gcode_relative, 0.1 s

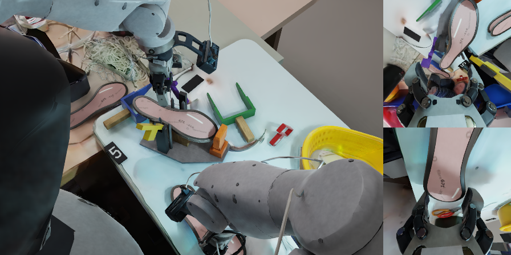R 289 -146 81, 3 -7 -100, 99 -15 4, 80. L 499 129 217, 5 -9 -99, -91 -42 -1, 101. Camera 16 -229 986, 46 28 -84, 52 -85 0

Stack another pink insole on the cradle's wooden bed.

T1 G91 G1 X-0.6 Y2.3 Z13.5 A1.1 B-0.2 C0.2 S38.5
T2 G91 G1 X2.7 Y25.2 Z-2.8 A-0.4 B0.3 C4.2 S102.8
